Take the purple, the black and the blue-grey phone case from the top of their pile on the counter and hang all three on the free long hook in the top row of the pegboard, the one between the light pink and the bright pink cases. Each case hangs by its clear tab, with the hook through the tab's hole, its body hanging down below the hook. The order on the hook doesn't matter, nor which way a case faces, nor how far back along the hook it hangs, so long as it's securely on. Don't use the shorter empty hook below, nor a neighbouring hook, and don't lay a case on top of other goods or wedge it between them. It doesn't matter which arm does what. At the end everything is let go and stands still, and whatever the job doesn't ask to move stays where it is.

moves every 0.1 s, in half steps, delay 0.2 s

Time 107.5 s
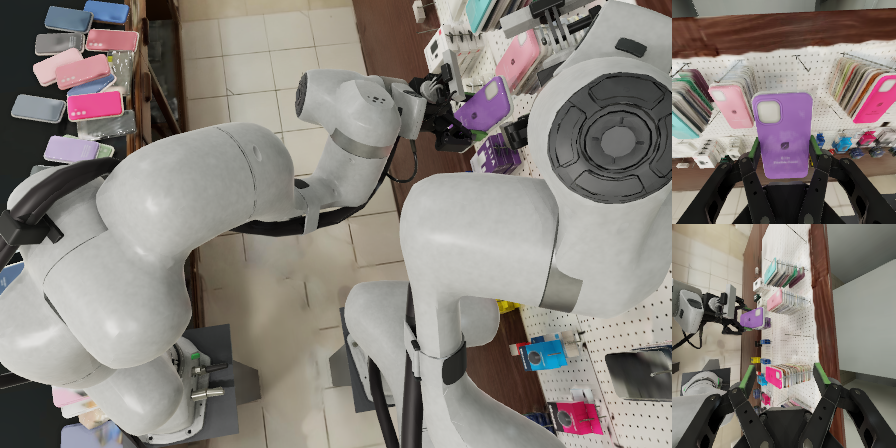C571 R577618330543572555580442515091e547655210 L582685366594533513513501401075e447622280

L540490491
L530488492
L523486492
L519486490
L518486489
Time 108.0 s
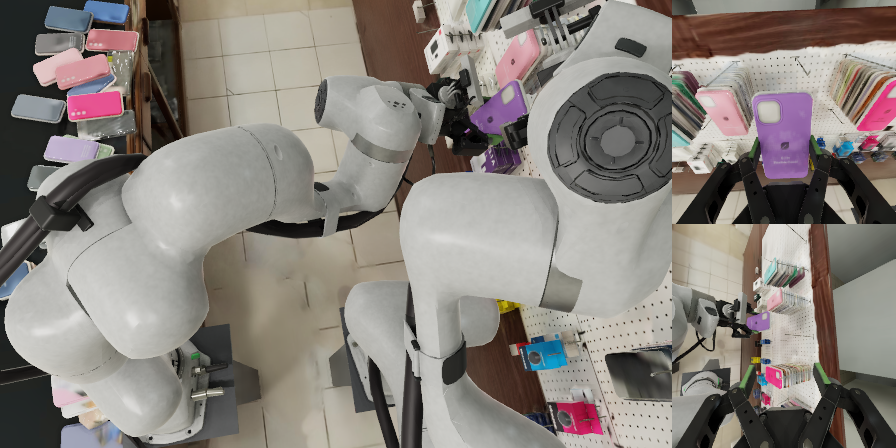C571 R577618330543572555580442515091e547655210 L587685365594532513514501401075e451624283

L519486488
L519486488
L519486488
L521486484
L524488479
L532492468
L536496461
L542498455
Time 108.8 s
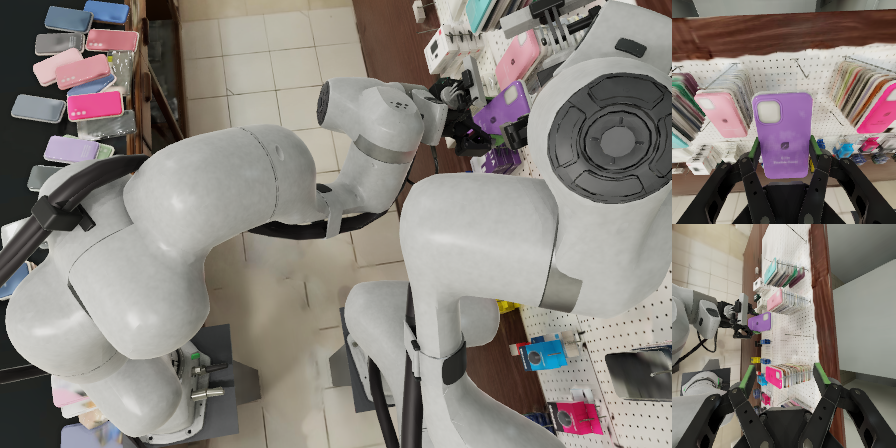C571 R577618330543572555580442515091e547655210 L588685364594531513514500401075e452624282

L546498453
L547500458
L546500464
L544500472
L542502480
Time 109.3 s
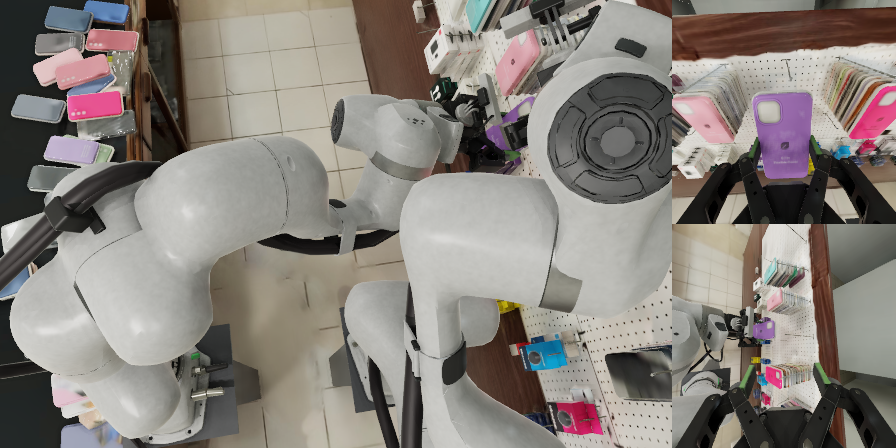C571 R577618330543572555580442515091e547655210 L595686356594531513514500401075e454625282

L539502488
L536500493
L532500497
L529498498
L524496498
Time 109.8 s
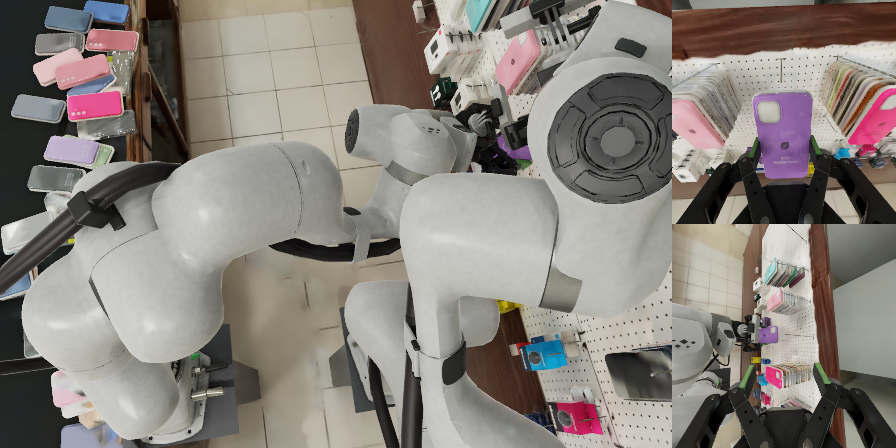C571 R577618330543572555580442515091e547655210 L599687354594531513514500401075e457626283

L521496496
L517494494
L516492493
L514492492
L511492493
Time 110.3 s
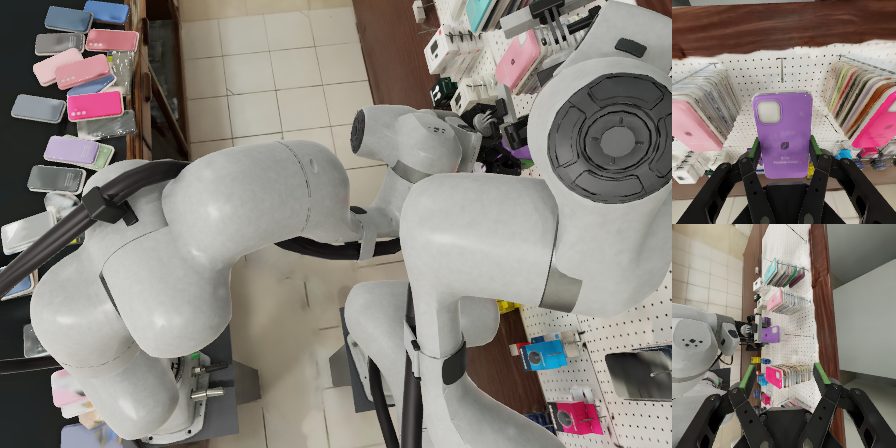C571 R577618330543572555580442515091e547655210 L601688355594531513514500401075e458627284

L511492493
L511492493
L511492493
L509492492
L509492492
L509494492
L507494495
L507496495
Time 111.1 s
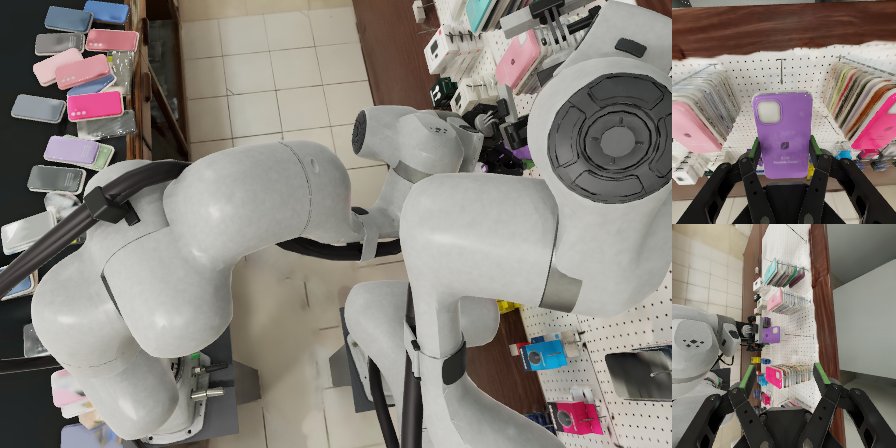C571 R577618330543572555580442515091e547655210 L602688354594531513514500401075e459628284

L506496497
L507496495
L507496495
L507494495
L506494494
L505494496
L505496496
L505496496
L506496494
L505496496
L505496496
L506496494
L506496494
L505496496
L505496496
L506496497
L505498499
L505498499
L505498499
L505496499
L505496499
L504496498
L504496498
L504496498
L504496498
L504496498
L504496498
L504496498
L502498497
hold
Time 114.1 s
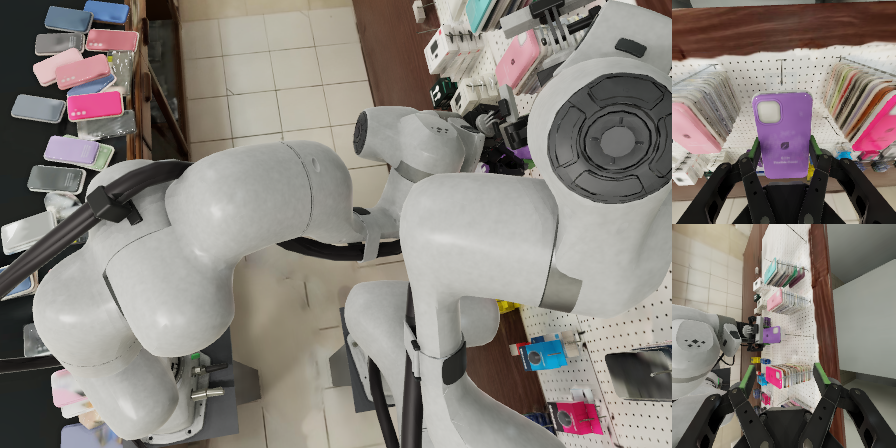C571 R577618330543572555580442515091e547655210 L602687354594530514514500401075e459628284

hold
hold
hold
hold
L500502500
L499502502
L499502502
L498502503
L498502503
L498502503
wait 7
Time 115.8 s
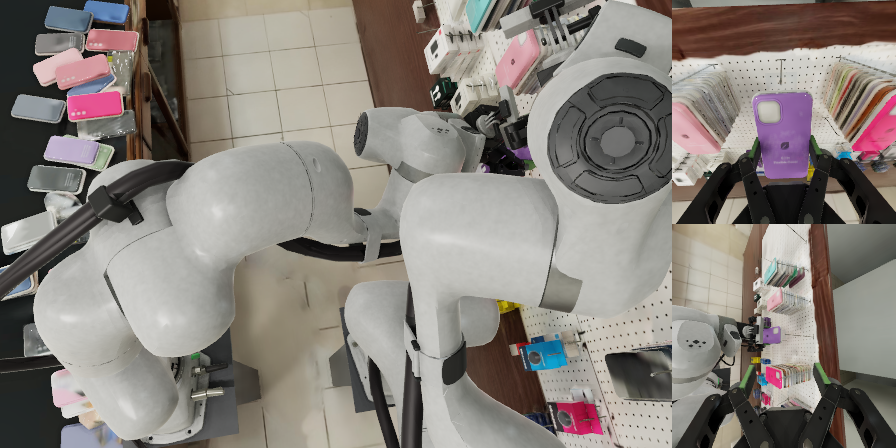C571 R577618330543572555580442515091e547655210 L603688354594530514514500401075e459628284

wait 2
L503500499
L505500499
L507502500
L510502499
L512504500
L514504499
L516504500
L518506501
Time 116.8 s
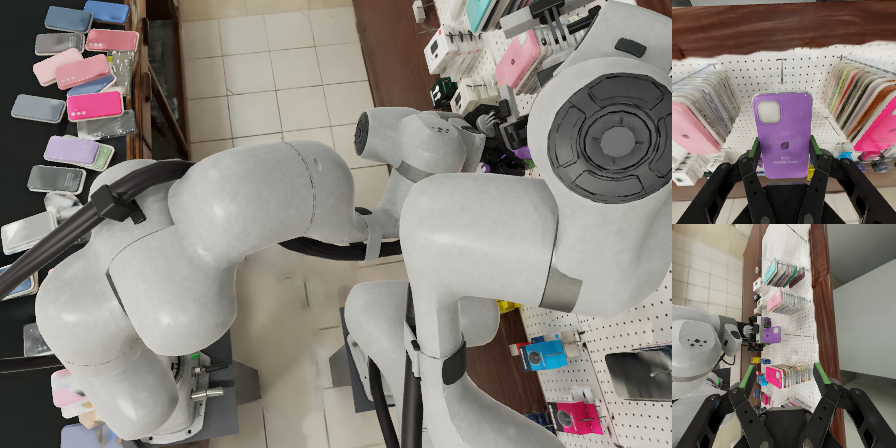C571 R577618330543572555580442515091e547655210 L603688355594530514514500401075e460628285

L518508501
L518510501
L518512501
L520512502
L520508502
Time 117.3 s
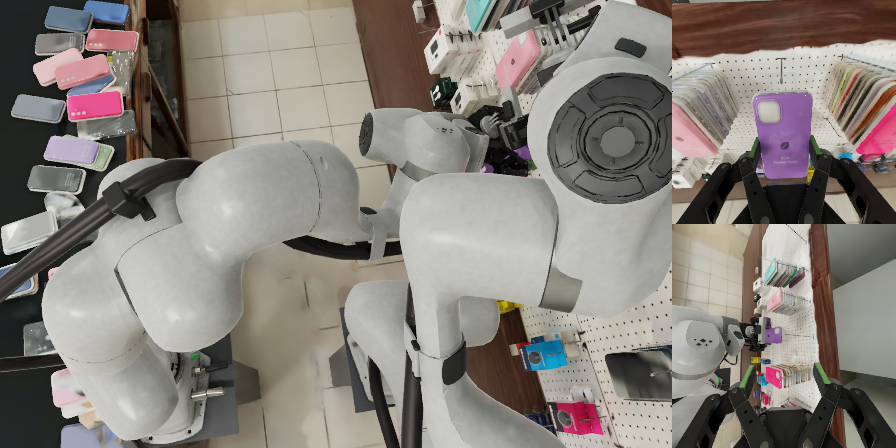C571 R577618330543572555580442515091e547655210 L605690355594530513514500401075e462630286

L521506503
L517502503
L512500503
L506500501
L504500500
